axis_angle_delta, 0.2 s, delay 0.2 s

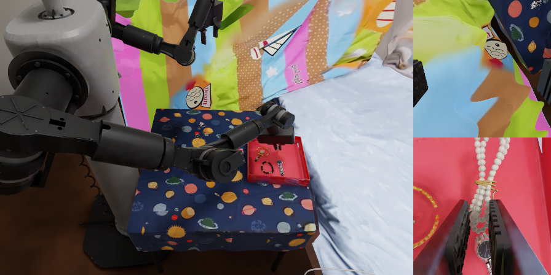R 707 -34 60, 37 21 -91, 88 -40 27, 13. L 457 395 359, 0 2 -100, -69 -72 -2, 80. Camera 323 -766 866, 7 71 -70, 99 -10 0

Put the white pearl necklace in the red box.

right position: -0.2 0.0 -2.1; rotation: -0.39 0.77 0.51 0.3; gripper: 0.0
left position: 0.0 0.0 0.0
